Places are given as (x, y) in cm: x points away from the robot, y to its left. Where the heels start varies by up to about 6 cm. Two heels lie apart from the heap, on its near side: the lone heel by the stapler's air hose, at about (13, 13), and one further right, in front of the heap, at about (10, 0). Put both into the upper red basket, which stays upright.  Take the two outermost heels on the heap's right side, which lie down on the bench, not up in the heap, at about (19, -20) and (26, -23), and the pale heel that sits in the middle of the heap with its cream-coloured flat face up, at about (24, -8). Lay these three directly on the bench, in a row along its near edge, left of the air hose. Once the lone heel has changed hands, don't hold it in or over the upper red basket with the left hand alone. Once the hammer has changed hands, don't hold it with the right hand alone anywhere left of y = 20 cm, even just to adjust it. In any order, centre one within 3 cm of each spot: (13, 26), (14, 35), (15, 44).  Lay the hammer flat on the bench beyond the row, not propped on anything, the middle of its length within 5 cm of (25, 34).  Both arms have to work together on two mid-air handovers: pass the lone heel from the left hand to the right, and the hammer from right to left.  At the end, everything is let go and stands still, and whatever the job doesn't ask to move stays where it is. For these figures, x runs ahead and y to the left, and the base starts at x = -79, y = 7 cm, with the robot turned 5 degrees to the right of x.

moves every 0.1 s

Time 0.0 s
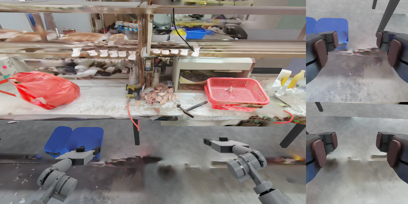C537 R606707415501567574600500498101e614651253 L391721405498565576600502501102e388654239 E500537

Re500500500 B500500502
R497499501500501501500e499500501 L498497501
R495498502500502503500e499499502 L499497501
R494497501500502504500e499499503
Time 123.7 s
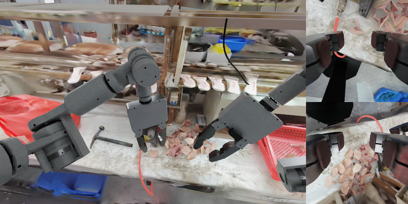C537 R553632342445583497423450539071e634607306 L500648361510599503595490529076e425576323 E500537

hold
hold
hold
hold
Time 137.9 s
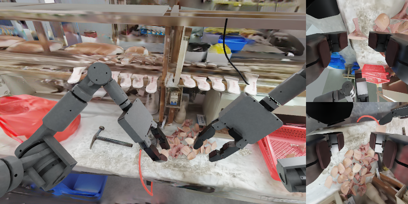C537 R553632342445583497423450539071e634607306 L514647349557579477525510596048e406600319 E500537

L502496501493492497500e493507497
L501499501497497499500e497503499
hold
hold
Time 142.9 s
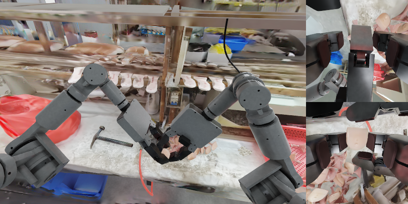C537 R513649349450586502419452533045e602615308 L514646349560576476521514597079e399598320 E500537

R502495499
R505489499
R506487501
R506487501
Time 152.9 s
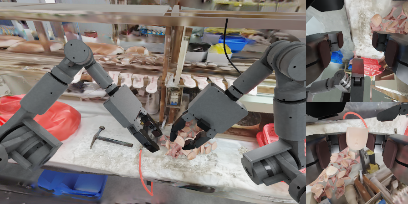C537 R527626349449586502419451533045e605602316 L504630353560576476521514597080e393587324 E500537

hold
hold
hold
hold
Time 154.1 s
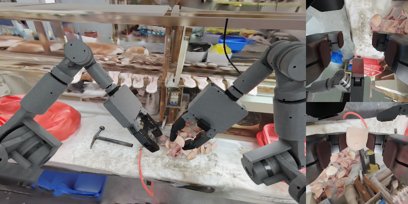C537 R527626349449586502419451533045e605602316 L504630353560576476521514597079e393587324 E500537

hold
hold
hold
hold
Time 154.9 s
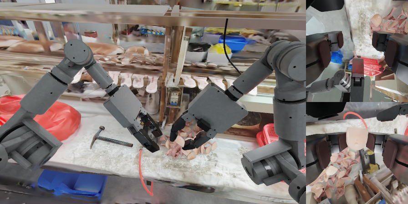C537 R527626349449586502419451533045e605602316 L504630353560576476521514597080e393587324 E500537

hold
hold
hold
hold
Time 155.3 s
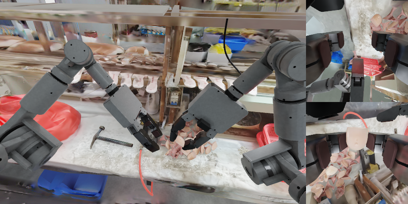C537 R527626349449586502419451533045e605602316 L504630353560576476521514597079e393587324 E500537

hold
hold
hold
R503500501e502500500
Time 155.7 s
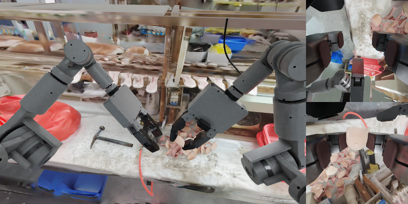C537 R527626349449586502419451532045e605602316 L504630353560576476521514597080e393587324 E500537

R511501506502499500500e509500500
R522501512505497499500e518500499
R534502517506497499500e526500498
R544502521508497498500e533500496
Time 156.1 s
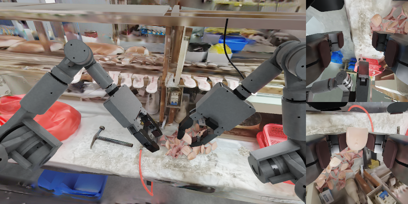C537 R538627354451587506417451525045e613602315 L504630353560576476521514597079e393587324 E500537

R554501523510496497500e540499494
R563501524511495496500e546498491
R571500523511494496500e550497487
R577498520512494495500e552495483
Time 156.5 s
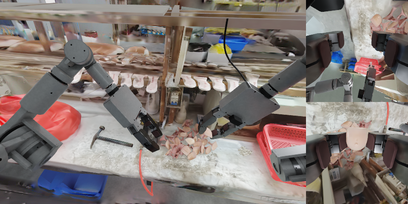C537 R565627364454588516412453508045e632601311 L504630353560576476521514597079e393587324 E500537

R582496517513494493500e553494479
R585494513513494492500e553492475
R586492508513494491500e552491471
R586490503512494490500e550490468
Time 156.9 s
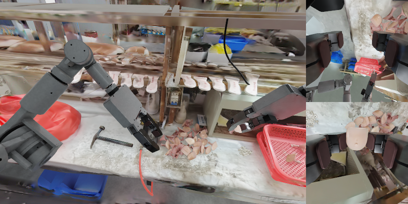C537 R600624368463588529407465489045e654598300 L504630353560576476521514597079e393587324 E500537

R584489498511494489500e546488466
R581488494511494488500e542488464
R575486491510494488500e538488464
R568487488508494489500e532488465
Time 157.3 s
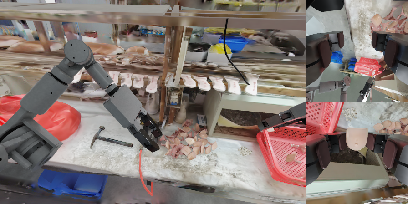C537 R632619366474588539405484474045e670593286 L504630353560576476521514597079e393587324 E500537

R560487486507495490500e527489468
R550488486506496491500e522490471
R540490487504497492500e517491476
R529492490502498494500e512493483
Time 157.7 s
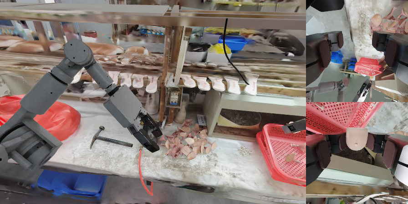C537 R651614360483588545406498467045e679589275 L504630353560577476521514597080e393587324 E500537

R517495494502499497500e506496490
R507498498e502500496
hold
hold
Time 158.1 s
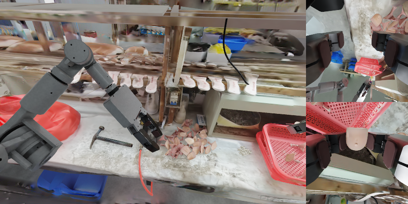C537 R654613359484588546406500466045e680589273 L504630353560577476521514597078e393587324 E500537

hold
hold
hold
hold
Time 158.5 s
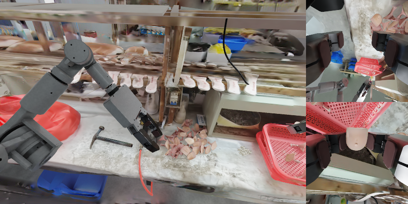C537 R654613359484588546406500466045e680589273 L504630353560577476521514597080e393587324 E500537

hold
hold
hold
hold
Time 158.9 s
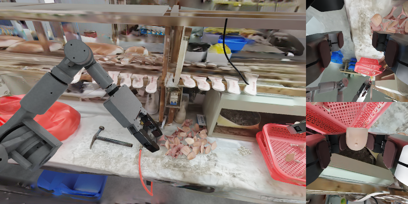C537 R654613359484588546406500466045e680589273 L504630353560577476521514597079e393587324 E500537

hold
hold
hold
hold
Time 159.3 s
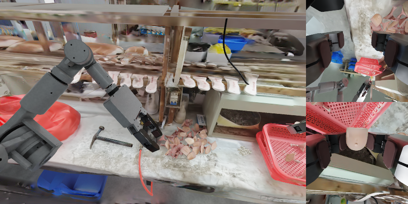C537 R654613359484588546406500466045e680589273 L504630353560577476521514597079e393587324 E500537

hold
hold
hold
hold
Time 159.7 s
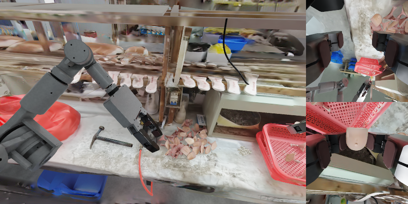C537 R654613359484588546406500466045e680589273 L504630353560577476521514597080e393587324 E500537

hold
hold
hold
hold
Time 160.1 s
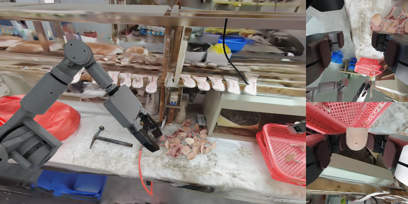C537 R654613359484588546406500466045e680589273 L504630353560577476521514597079e393587324 E500537

hold
hold
hold
hold
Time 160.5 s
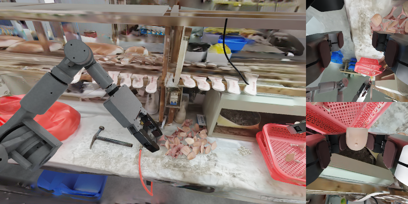C537 R654613359484588546406500466045e680589273 L504630353560577476521514597080e393587324 E500537

hold
hold
hold
hold
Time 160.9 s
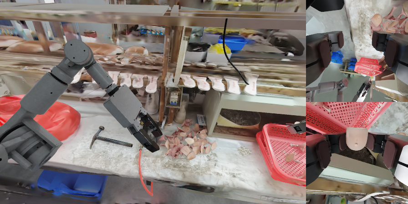C537 R654613359484588546406500466045e680589273 L504630353560577476521514597079e393587324 E500537

hold
hold
hold
hold
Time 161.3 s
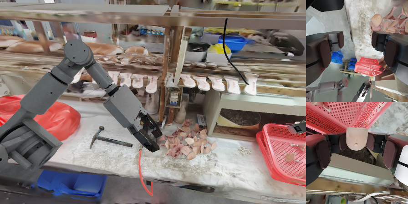C537 R654613359484588546406500466045e680589273 L504630353560577476521514597079e393587324 E500537

hold
hold
hold
hold
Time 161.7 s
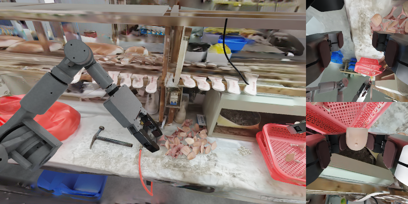C537 R654613359484588546406500466045e680589273 L504630353560577476521514597079e393587324 E500537

hold
hold
hold
hold
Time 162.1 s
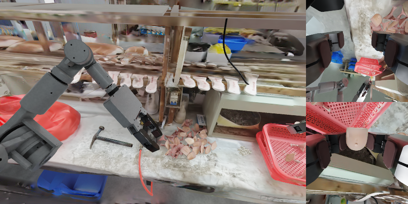C537 R654613359484588546406500466045e680589273 L504630353560577476521514597079e393587324 E500537

hold
hold
hold
hold
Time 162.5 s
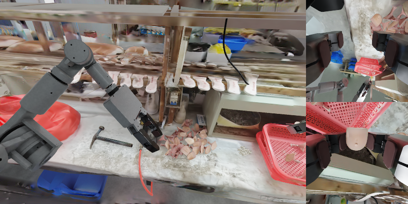C537 R654613359484588546406500466045e680589273 L504630353560577476521514597080e393587324 E500537

hold
hold
hold
hold
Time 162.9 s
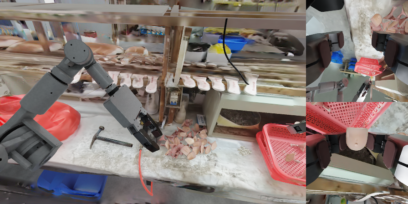C537 R654613359484588546406500466045e680589273 L504630353560577476521514597078e393587324 E500537

hold
hold
hold
hold
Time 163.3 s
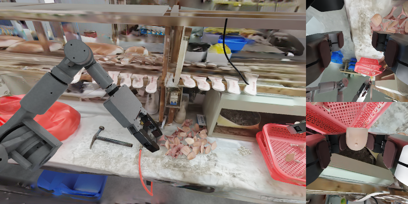C537 R654613359484588546406500466045e680589273 L504630353560577476521514597080e393587324 E500537

hold
R504504500499499499500e500499501
R515515499496498497500e500499500
R529530496492496494500e500500499
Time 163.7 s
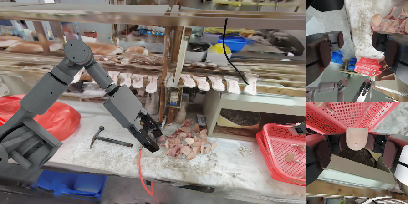C537 R658617359486590542407502464045e680589273 L504630353560577476521514597079e393587324 E500537

R541542490488495492500e501500498
R549549483486494491500e501500496
R553552476485492491500e501501495
R553551470484492492500e501501496
